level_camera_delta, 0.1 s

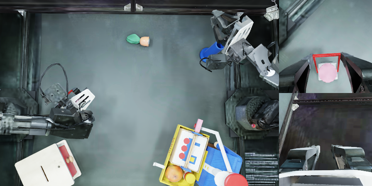R 242 573 289, -54 26 80, -15 -97 21, 22. L -233 752 71, -47 72 50, 74 2 67, 51. Camera 835, 4 99 11, 100 -4 0

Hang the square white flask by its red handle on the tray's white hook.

R500500500500500500501 L511492494524500520489
